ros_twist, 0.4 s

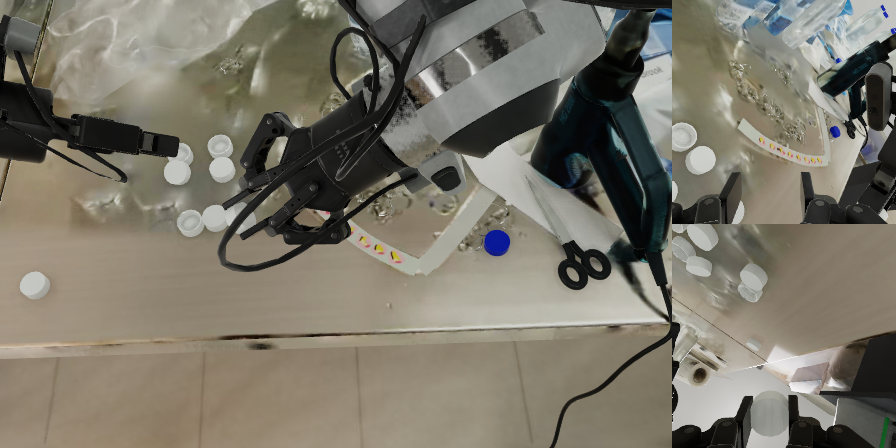R 304 143 132, -14 84 -53, -79 -42 -45, 30. L 403 236 121, 6 -86 -51, -54 -46 70, 47. Camera -17 8 700, 47 7 -88, -3 -99 -10

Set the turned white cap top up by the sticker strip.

right_twist: {linear: {x: -0.004, y: -0.050, z: -0.057}, angular: {x: -0.68, y: 0.13, z: 0.09}}
right_gripper: {position: 0.000}
left_twist: {linear: {x: 0.035, y: -0.023, z: -0.041}, angular: {x: 0.71, y: 0.12, z: 0.09}}
left_gripper: {position: 0.048}
